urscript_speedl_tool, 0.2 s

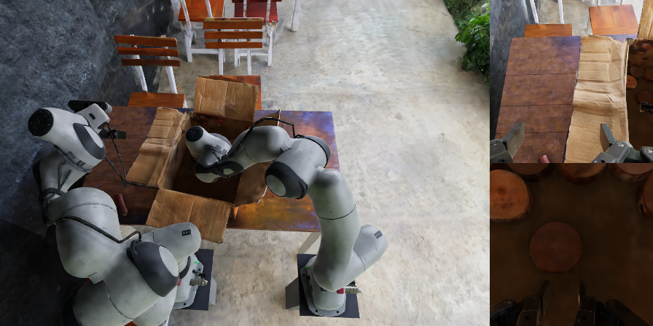R -174 1210 650, 4 99 13, 98 -2 -22, 35. L -480 852 589, 3 87 49, 100 0 -7, 87. Camera 1242, 0 87 49, 100 0 0

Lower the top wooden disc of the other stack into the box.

speedl(in_tool([0.002, -0.001, -0.002, 0.00, 0.00, 0.00]), a=5) # right
rq_move(161) # right
speedl(in_tool([0.000, 0.000, 0.000, 0.00, 0.00, 0.00]), a=5) # left
rq_move(2) # left
